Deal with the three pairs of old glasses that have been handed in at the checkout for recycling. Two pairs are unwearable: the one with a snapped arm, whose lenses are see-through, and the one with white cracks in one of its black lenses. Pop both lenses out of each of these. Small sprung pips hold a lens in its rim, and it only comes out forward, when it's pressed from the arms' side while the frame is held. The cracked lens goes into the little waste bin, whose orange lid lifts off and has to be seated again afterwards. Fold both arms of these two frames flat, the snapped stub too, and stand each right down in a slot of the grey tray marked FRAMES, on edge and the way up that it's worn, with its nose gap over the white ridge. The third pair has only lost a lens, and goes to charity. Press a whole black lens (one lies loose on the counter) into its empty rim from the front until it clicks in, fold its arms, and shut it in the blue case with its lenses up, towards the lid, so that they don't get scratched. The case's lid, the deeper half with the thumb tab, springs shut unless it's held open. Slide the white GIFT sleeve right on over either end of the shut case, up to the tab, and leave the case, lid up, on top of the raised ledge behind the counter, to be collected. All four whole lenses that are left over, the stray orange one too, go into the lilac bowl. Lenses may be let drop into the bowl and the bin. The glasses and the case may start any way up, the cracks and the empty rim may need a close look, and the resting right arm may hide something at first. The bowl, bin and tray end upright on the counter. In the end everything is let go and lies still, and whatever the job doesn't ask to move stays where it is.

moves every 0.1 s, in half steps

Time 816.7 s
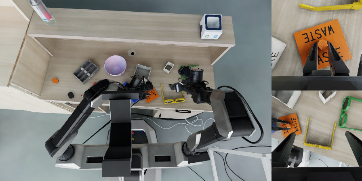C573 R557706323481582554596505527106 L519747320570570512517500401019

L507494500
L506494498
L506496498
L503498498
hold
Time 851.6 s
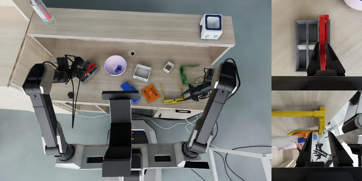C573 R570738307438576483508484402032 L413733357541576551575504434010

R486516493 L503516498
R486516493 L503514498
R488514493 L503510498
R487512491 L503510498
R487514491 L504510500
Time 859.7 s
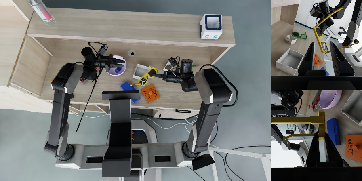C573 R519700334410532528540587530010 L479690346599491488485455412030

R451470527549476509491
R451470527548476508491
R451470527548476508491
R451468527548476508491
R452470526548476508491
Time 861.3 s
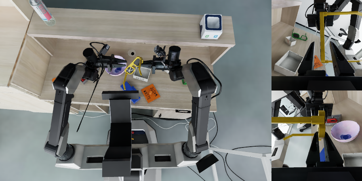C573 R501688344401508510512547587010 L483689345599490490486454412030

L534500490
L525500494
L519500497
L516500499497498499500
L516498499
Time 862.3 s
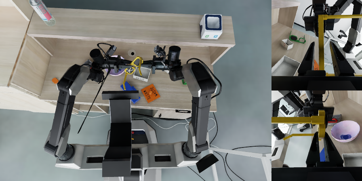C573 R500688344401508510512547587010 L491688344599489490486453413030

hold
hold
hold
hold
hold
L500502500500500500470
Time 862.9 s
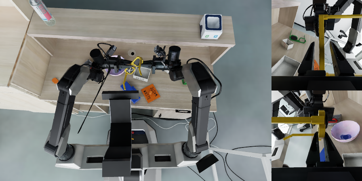C573 R500688344401508510512547587010 L491689344599489490486453413023

L500500500500500500470
L500500500500500500484
L500500500502500499491
L500500500502500499491
L500502500500500500491
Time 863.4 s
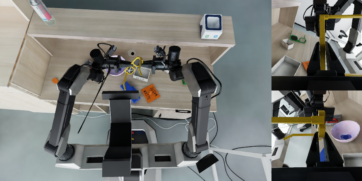C573 R500688344401508509512547587010 L491689344599489491486453413010

hold
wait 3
R500500500500500500523
R500500500500500500523
R500500500500500500517
hold
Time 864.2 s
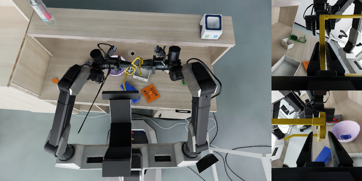C573 R500688344401508509512547587032 L491689344599489491487452413010

hold
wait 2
R515498498
R531498497
R560504497 L510508512488492503491
R581506501 L521516525475484506491
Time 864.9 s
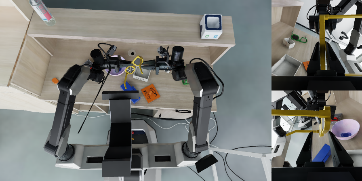C573 R507688343401507508510547588032 L492690346599490496491448415010

R562518508477520493494 L533532529466478510491
R536526512454536487494 L539546532460474511491
R514532507448536486490 L540562534457472511491
R508532509445536485493 L541572535459472510491
R501538509445536485491 L541584535458474512491
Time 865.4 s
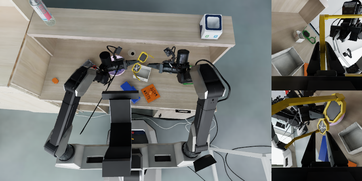C573 R515696347409527530540575553019 L500703356597503523517421441010

R498540508445536485493 L541592535458474512491
R498540508445536485492 L539594532462474510491
R498538511446536487494 L538598530463476509491
R498536511446536487494 L529576519474484507491
R498540511445536485500 L522550512484490505491
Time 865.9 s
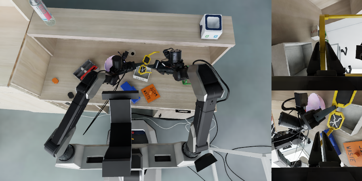C573 R515707349427556538558581492003 L508726364590522539533410473010

R497542514445536485496 L512518507494494502491
R496546512445534485500 L507498503
R496548512445534485500 L503494501
R496548512445534485500 L503496501
R496540509459524488500 L503496501
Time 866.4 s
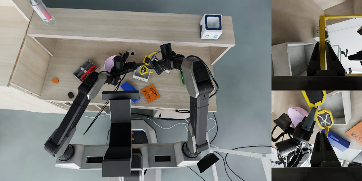C573 R515716352446580526555557439000 L508728364589523540534409475010

R497532507471516492500 L503494501
R499520503485508495500 L503496501
R499510503
R502506499
R501504497
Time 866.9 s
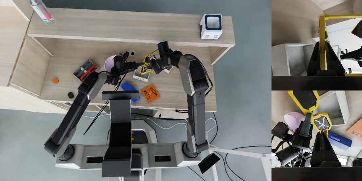C573 R515719353449583521553550431000 L509727365589522540534409475010

R501504497
R502504499
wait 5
R492514503
R484530505
R478540507
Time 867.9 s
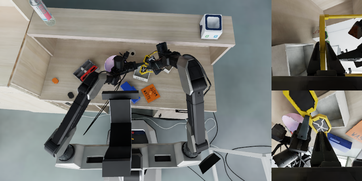C573 R513723353450584521553549431000 L509727365589522540534409475010

R480536506
R484530508
R488520508
R490516506
R492514505
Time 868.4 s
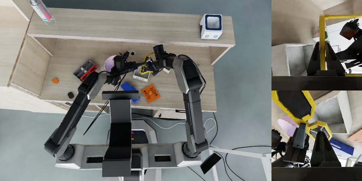C573 R511729354450584520554549431000 L509727365589522540534409475010

R492512505
R492510505
R492512505
R492514505 L503494498
R493512504 L502496499
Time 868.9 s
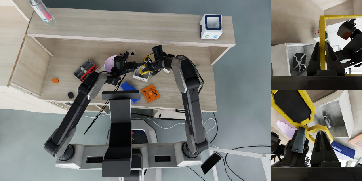C573 R510732355450584520554549431000 L509727365589522540534409475010

R495504503
R496498505 L497504502
R496498505 L497504502
R497498502 L497504502
hold
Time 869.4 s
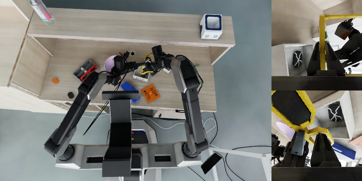C573 R509732355449584521553549431000 L509727364589522540534409475010

hold
hold
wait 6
R503490498 L496488490500500504491
R507480496 L493476481498498508491
R526448488 L456458469496496517491
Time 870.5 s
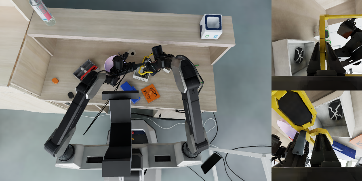C573 R509730354448583519554549431000 L506726362587528541539411477010

R544420484 L426442459498498523491
R547422510508520505500 L395452472497496521491
R546440539514540510500 L373472491495494518491
R463468524511532517500 L369500498494494516491
R397490509506522517500 L375512494491496513491
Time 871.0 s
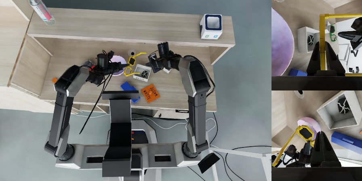C573 R510716358447577536533557425000 L481719358581541542553417480010

R357500499505512518500 L379514499494498509491
R355510495504512517500 L380512505496498509491
R362508503504514517500 L407512507497496507491
R363508502504514517500 L437508505496496505491
R395510503503510512500 L475504497
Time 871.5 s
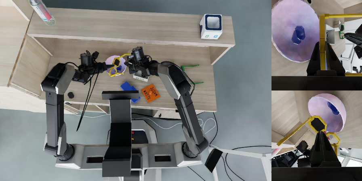C573 R476715358442567546512563424000 L458723359577548542558420484010

R425512498503504508500 L493498497
R468510502 L501496497
R490506504 L502498496
R500502504 L502498496
R502500503 L502498499
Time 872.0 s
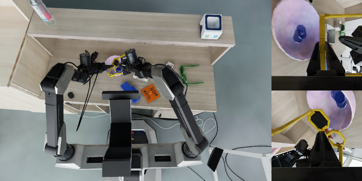C573 R470717358441565548510564424000 L458723358577548541558420485010

R502500503 L502498499
R502500503
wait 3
R492512510
R484524520502498499500
R480536520
R484540515
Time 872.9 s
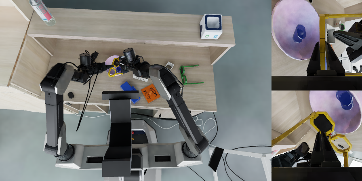C573 R466719362441564549510566425000 L458722358577548541558420484010

R487534513498498497500
R490524511
R493520507
R493518504
R494518502
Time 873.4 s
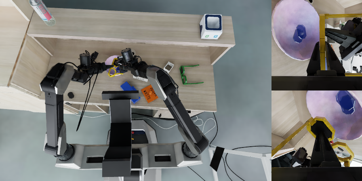C573 R464724364441565548511565425000 L458723358577549542559420485010

R496514500
R493520497
R492524498
R495524496 L503496501
R498520494
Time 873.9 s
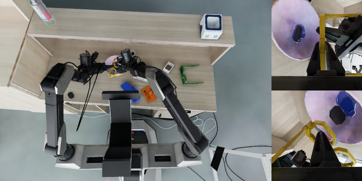C573 R462726365441565548511565425000 L458722358578548541558420484010

R500506496 L495502503
L496504500
L496504500
L497502502
L497502502
hold
R503494498
R510486496
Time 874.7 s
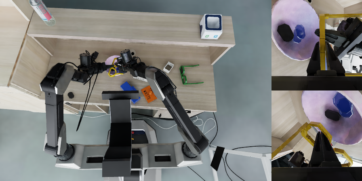C573 R463727364442566547511564424000 L458722358578548541558420484010

R526462486
R543442475
R553410478506498513500 L501486494497502495491
R555388486511498524500 L502472489492506488491
R560374502514498534500 L507430474481512474491
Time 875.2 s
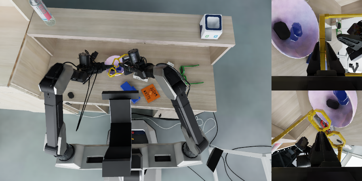C573 R472712357434559546507567426000 L459719356582545536552416487010

R559370507514498541500 L508398464473516465491
R557372511515498542500 L508378464474518462491
R556380509514496541500 L506378465474518462491
R543410508511498529500 L504412473478514473491
R533438507509502518500 L503444482486510483491
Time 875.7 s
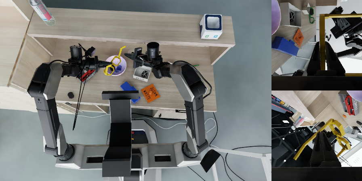C573 R482686358418530548488573433000 L461694347596525515525403501010

R517468504505500511500 L504472491492506491491
R508490502 L502492496
R507500503
R504500502
R504500502
R505500504
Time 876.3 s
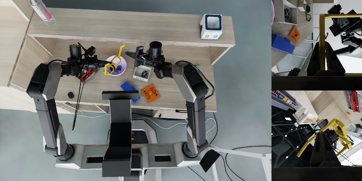C573 R483684359417527548485574434000 L461692347596523513523403504010

R504500502
hold
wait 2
R487500513501498497500
R472498527502496496500
R458494524
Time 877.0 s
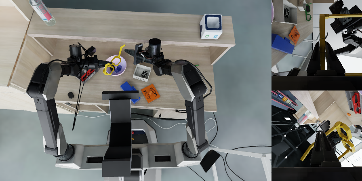C573 R481682362417527548486575435000 L461692346596523513523403504010

R453494511
R448494474
R451490449
R452506436
R449512435
